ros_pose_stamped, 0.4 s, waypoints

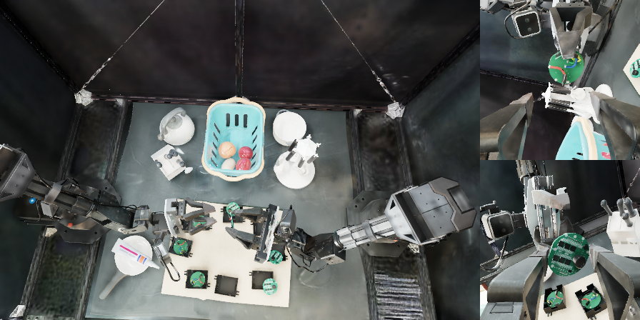R -43 -3 210, 27 95 13, 93 -22 -31, 40. L -30 50 214, 10 -100 -1, -28 -2 -96, 57. Camera -149 -20 959, 34 1 -94, 4 -100 1
right_pose: {position: {x: -0.0426, y: -0.0035, z: 0.2098}, orientation: {x: -0.582, y: -0.311, z: -0.521, w: 0.541}}
right_gripper: {position: 0.0399}
left_pose: {position: {x: -0.0302, y: 0.0500, z: 0.2143}, orientation: {x: 0.134, y: -0.698, z: 0.700, w: 0.066}}
left_gripper: {position: 0.0570}

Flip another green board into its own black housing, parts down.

right_pose: {position: {x: -0.0453, y: -0.0002, z: 0.2121}, orientation: {x: -0.556, y: -0.304, z: -0.563, w: 0.531}}
right_gripper: {position: 0.0288}
left_pose: {position: {x: -0.0315, y: 0.0519, z: 0.2118}, orientation: {x: 0.132, y: -0.697, z: 0.702, w: 0.060}}
left_gripper: {position: 0.0571}
